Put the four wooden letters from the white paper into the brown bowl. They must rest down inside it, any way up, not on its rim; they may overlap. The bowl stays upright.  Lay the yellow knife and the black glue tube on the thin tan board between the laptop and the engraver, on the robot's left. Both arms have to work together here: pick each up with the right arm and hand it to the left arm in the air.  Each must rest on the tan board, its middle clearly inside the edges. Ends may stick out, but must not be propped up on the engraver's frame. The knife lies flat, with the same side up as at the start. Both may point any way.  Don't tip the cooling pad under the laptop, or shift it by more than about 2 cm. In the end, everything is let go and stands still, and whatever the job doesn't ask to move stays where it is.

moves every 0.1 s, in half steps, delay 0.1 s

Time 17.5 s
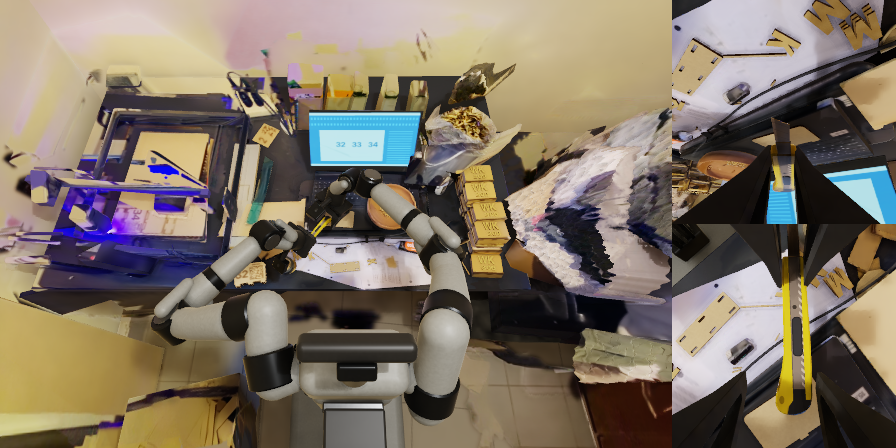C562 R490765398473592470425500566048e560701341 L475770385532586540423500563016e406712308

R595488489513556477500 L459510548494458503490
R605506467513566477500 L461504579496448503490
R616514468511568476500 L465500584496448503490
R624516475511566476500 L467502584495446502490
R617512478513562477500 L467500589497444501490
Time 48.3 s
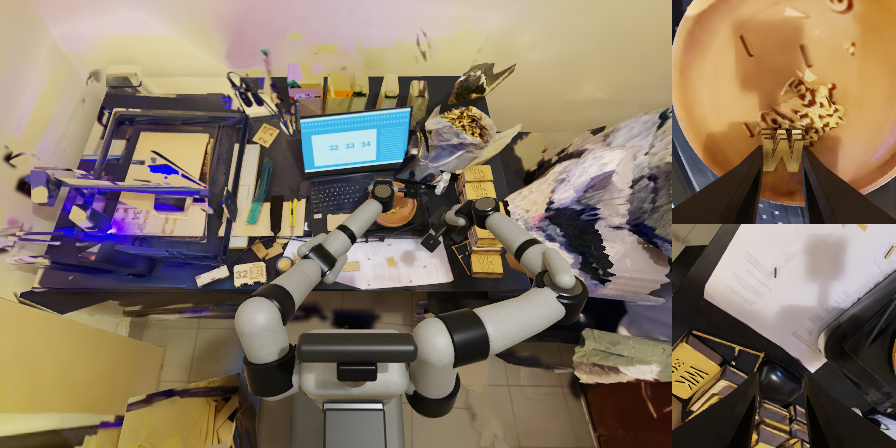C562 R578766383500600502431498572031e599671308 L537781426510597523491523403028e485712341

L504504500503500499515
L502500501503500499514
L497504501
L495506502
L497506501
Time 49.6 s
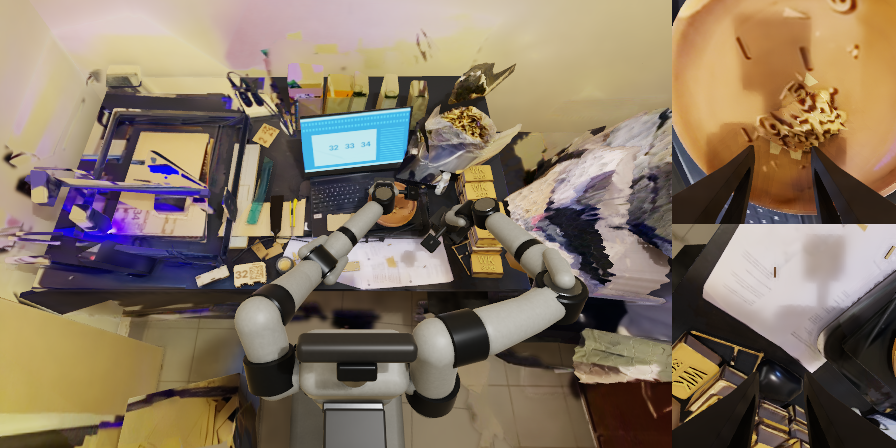C562 R578766383499600503431498572031e599671308 L537781426510596525492526404040e483713341

L460428478
L423448462494488503500
L397480447488478505500
L380508431483476506506
L376518427483476506506
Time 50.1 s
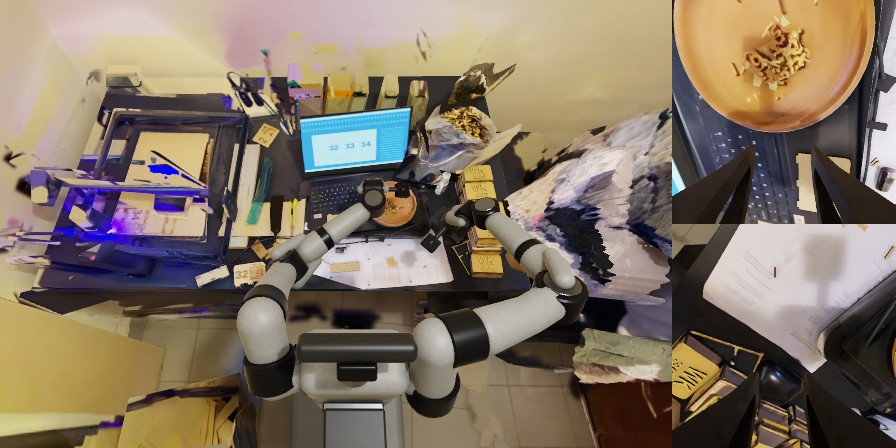C562 R578766383499600503431498572031e599671308 L524769416508598520501520402041e464717340

L379520426484478505500
L380526424485480503500e391476478
L379530421484480505500e394470473
L374524430486478508500
L384516438490478506500
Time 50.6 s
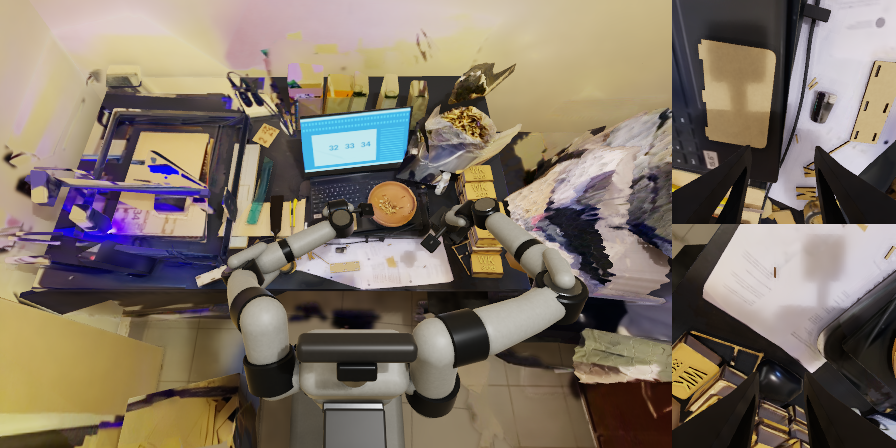C562 R578766383499600503431498572031e599671308 L495775396502600507519507402045e439716334

L391528428486480504500
L418562438487484502500
L444584457490490501500e472528464
L479574477e496528479
L494554490
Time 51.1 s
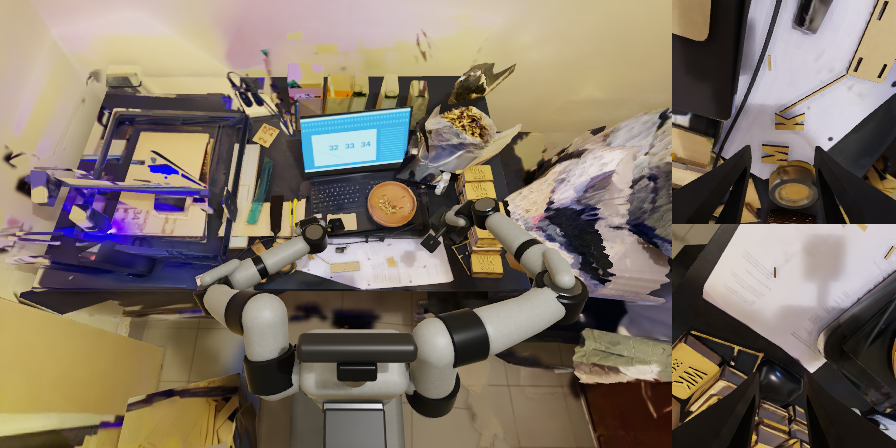C562 R578766383499600503431498572031e599671308 L476786384500600501532501405045e425718325

L499526502
L502508505
L502498505
L500498504
L500498504
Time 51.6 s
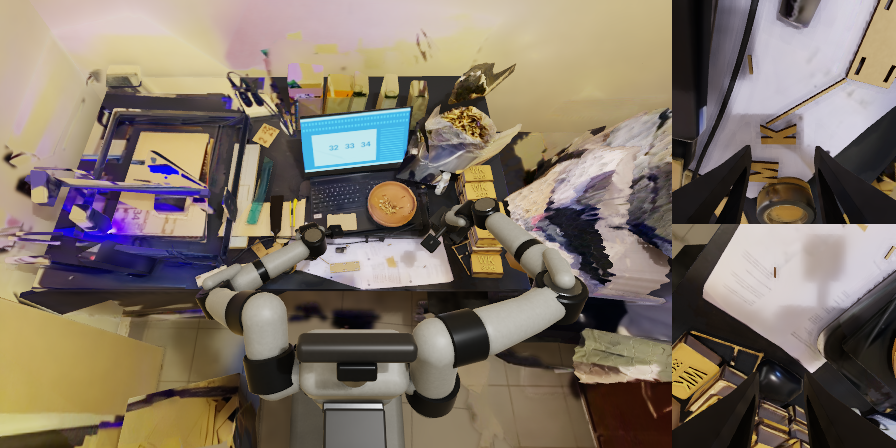C562 R578766383499600503431498572031e599671308 L475791383500600499532499405045e425721323

L500498504
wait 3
L496514503
L495530504
L496532500
L502530492
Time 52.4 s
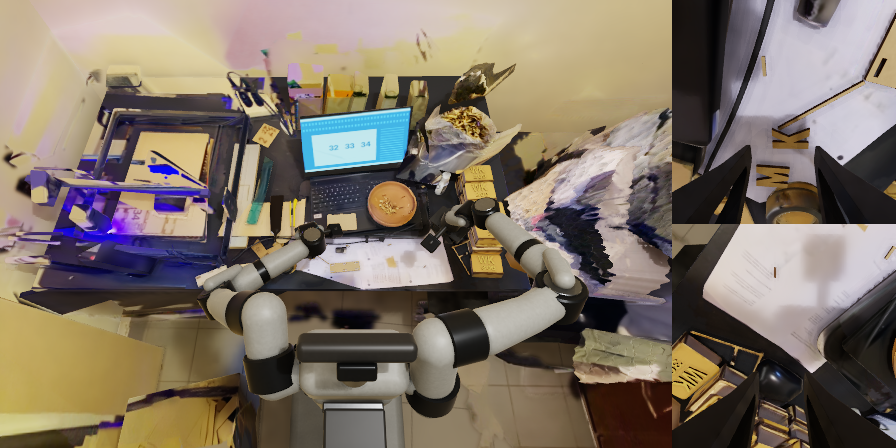C562 R578766383499600503431498572031e599671308 L474794385499600500532500405045e426723323

L504518497
L500512500
L501510498
L499510497
L502506497500498500460
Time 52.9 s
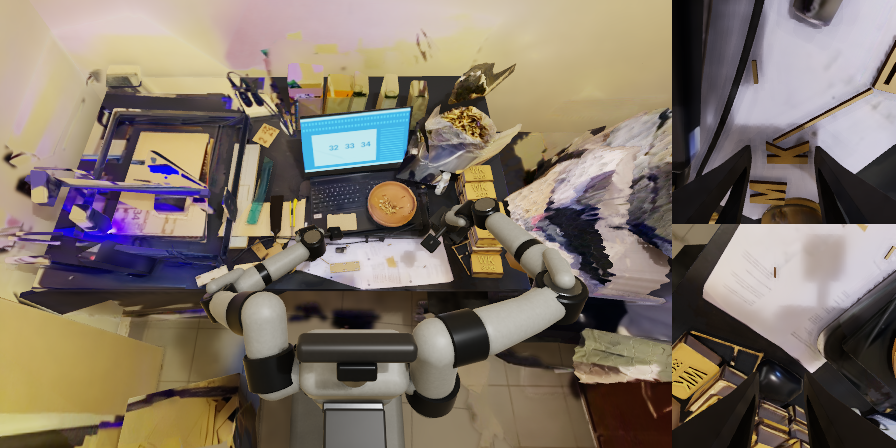C562 R578766383499600503431498572031e599671308 L475798384500600500532500405045e427725322

L501502498500498500460
L501502498500500500468
L499502497500500500473
L499502497500500500473
L499502497500500500473
L501488498
L501474498
L498448499
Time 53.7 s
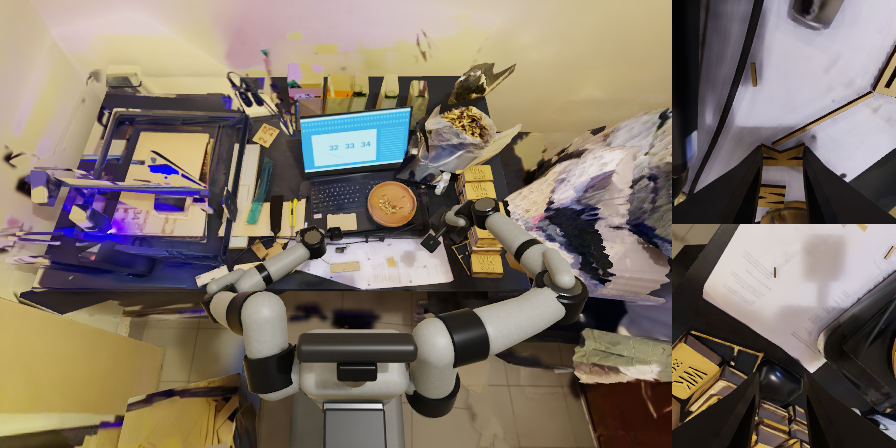C562 R578766383499600503431498572031e599671308 L475797384499600500532500405028e427725322

L502428501
L502438505
L502458501
L502482492
L503494490
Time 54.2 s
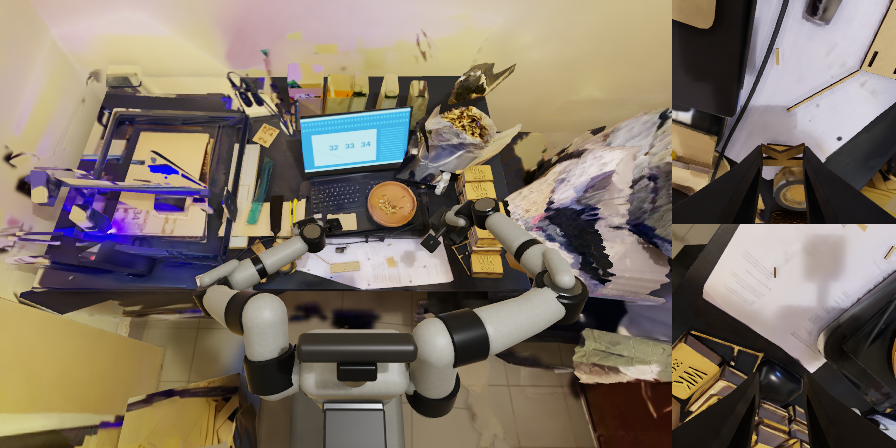C562 R578766383499600503431498572031e599671308 L474786386498600502533503406028e424718325

L503498495
L503496495
L503496495
L503498495
L502498497
L502500497
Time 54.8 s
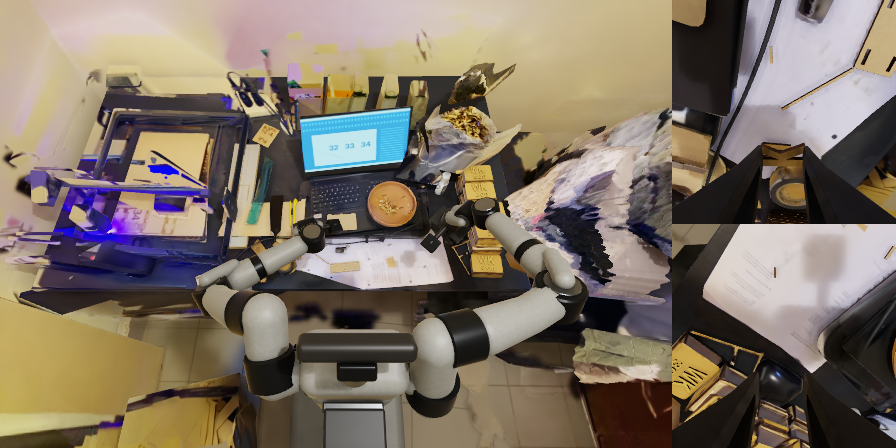C562 R578766383499600503431498572031e599671308 L474786385499600501532501405028e424718325

hold
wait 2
L517494507
L532488516503502499490
L572472540509506496490
L594462557512506495490
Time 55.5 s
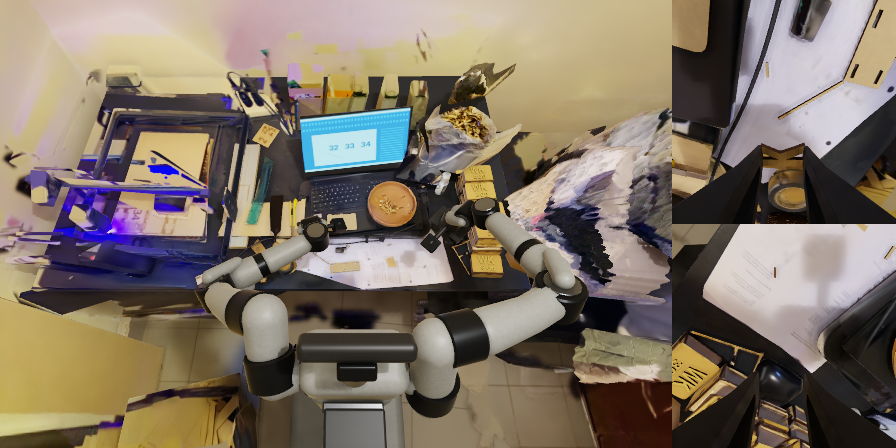C562 R578766383499600503431498572031e599671308 L479784386500600501531501405028e428717327

L616454567515508494490
L623448571516510495490
L626452570515510494490
L628454571515510494490
L629464572516510495490
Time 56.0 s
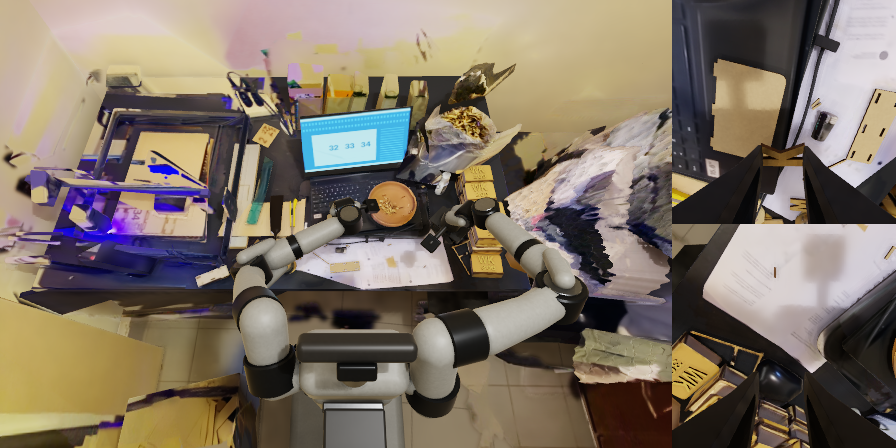C562 R578766383499600503431498572031e599671308 L506774400505599510525508404028e448715338

L631472573517510494490
L624492565515510494490
L617504558515508494490
L584544535509506496490
L557572518504504497490
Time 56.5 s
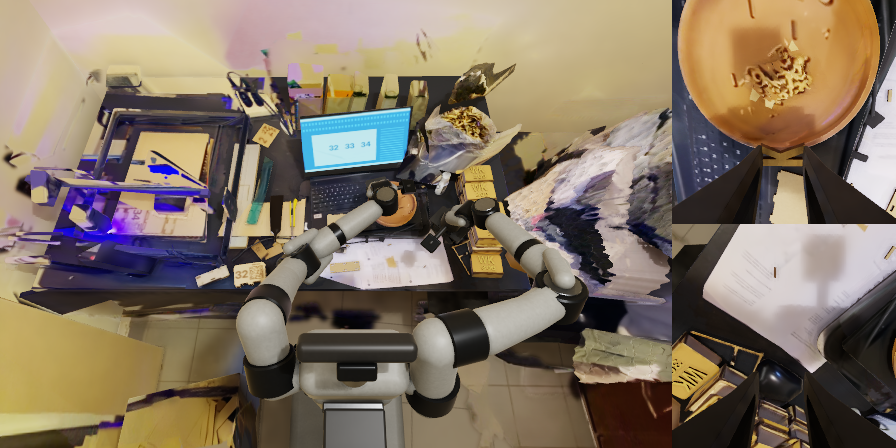C562 R578766383499600503431498572031e599671308 L534771418510597522518520404028e475713342

L525570505
L508552498
L504522500501500498515
L506504501503502499515
L499502502502500501514
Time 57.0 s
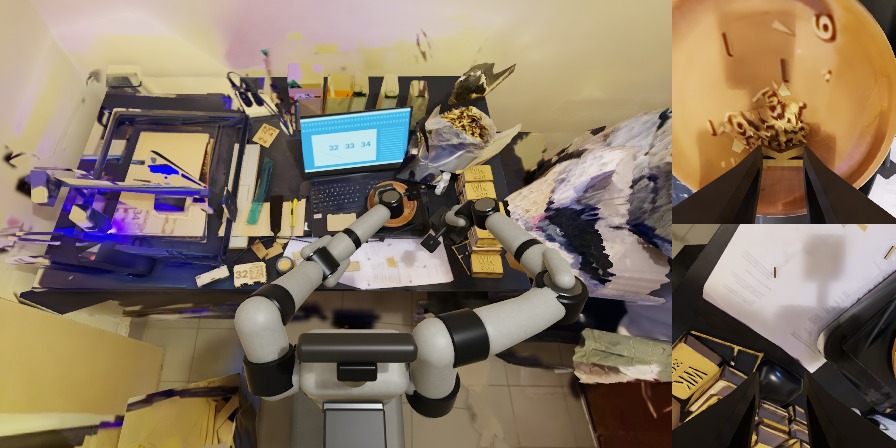C562 R578766383499600503431498572031e599671308 L539782419511597522518520404034e486713340

hold
hold
L499504502
L499504502
L500486500
